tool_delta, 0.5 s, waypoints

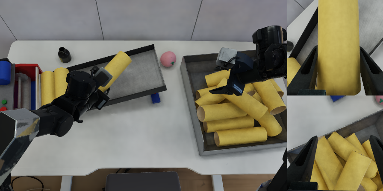R 226 616 380, -58 77 26, 30 -9 95, 75. L -133 690 404, 26 58 77, 75 38 -53, 54. Camera 863, 1 88 47, 100 -1 0

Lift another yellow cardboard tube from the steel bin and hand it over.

R436520484481486522501 L450456500531471459488
